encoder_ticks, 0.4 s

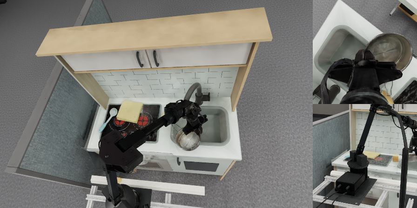R joints -35 23 5 -16 63 -68, 273 -242 149, -17 -21 -96, -63 77 -6, 5. Camera 8 -250 828, 47 23 -85, 14 -97 -19
1647,2309,2103,1863,2766,1274,5

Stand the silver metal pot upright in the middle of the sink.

1621,2455,1923,1908,2810,1221,0
